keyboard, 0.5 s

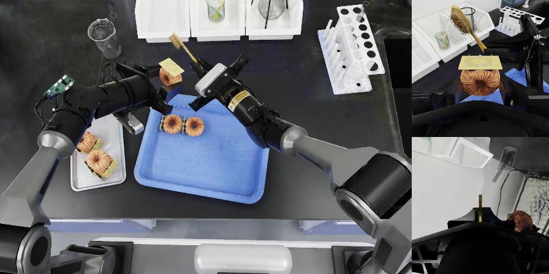R -57 639 428, -63 9 77, -74 23 -63, 4. L -128 631 389, 60 54 59, 70 0 -71, 53. Camera 856, -6 93 36, 100 7 0

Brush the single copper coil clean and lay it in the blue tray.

R> d4 r14 w5 i4 q1 l4 x4 L> x41
